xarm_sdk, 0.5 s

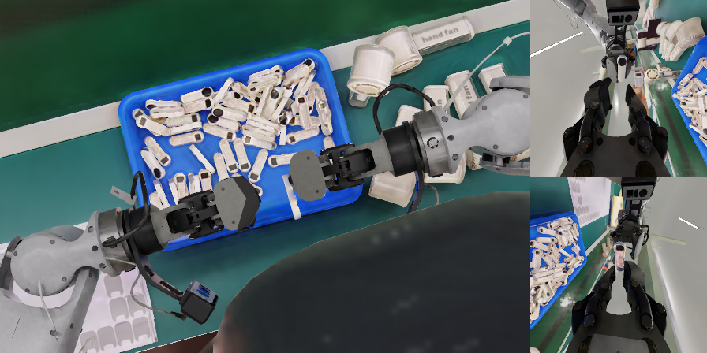R 296 -28 241, 2 98 -18, -16 18 97, 13. L 289 33 241, 3 -100 7, 16 -7 -99, 23. Camera 183 42 1022, 16 -4 -99, -26 -96 0
right.set_servo_cartesian([296.3, -27.9, 241.3, 100.5, 9.3, -179.3])
right.set_gripper_position(93)
left.set_servo_cartesian([289.5, 32.7, 241.3, -85.7, 8.8, -177.6])
left.set_gripper_position(160)

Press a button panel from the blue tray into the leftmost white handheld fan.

right.set_servo_cartesian([297.1, -27.9, 241.7, 100.4, 9.3, -179.5])
right.set_gripper_position(0)
left.set_servo_cartesian([280.4, 16.7, 238.2, -86.5, 9.7, -179.4])
left.set_gripper_position(159)
